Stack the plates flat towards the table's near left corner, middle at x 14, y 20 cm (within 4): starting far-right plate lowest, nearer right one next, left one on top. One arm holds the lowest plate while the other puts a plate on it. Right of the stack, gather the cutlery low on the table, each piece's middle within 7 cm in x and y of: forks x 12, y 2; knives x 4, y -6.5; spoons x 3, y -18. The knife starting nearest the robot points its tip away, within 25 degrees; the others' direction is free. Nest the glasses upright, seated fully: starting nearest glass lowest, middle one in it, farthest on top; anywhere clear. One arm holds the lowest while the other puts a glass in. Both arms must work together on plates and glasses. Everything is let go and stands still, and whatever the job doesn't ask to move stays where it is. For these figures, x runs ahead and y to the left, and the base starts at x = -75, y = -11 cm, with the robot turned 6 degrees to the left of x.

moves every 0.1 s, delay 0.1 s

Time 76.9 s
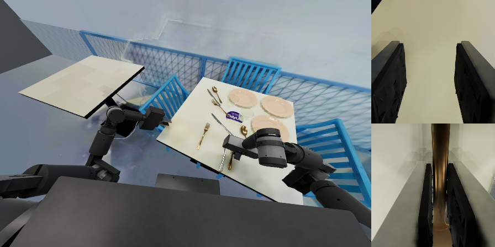C556 R572647302507598517408500539006e625601272 L477642350572564526561424521024e404623272 E506554

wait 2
R500502500e501501499
R500506500e502502497
R500507500e502502496
R500504500e502501498
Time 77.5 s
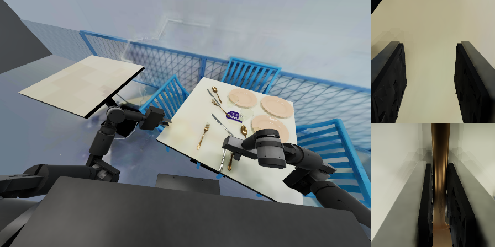C556 R572648301507598516408500538006e625601272 L477642350572564526561424521024e404623272 E506554

hold
hold
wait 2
R500499500500501500520
R500499500500501500520
